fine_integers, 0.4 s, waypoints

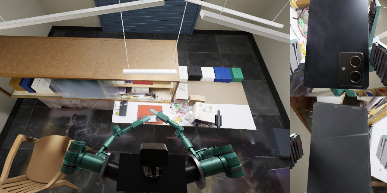R 481 -24 194, 54 84 -5, 16 -17 -97, 80. L 417 13 176, 50 -86 9, -16 0 99, 75. Camera -82 38 1528, 47 1 -88, 3 -100 1
48075,-2361,19442,-16342,2862,-6185,8000,41693,1301,17619,14806,2864,5312,7513

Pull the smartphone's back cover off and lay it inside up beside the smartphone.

48161,-2087,18833,-16283,2821,-6083,8000,41696,1301,17630,14804,2864,5313,6479
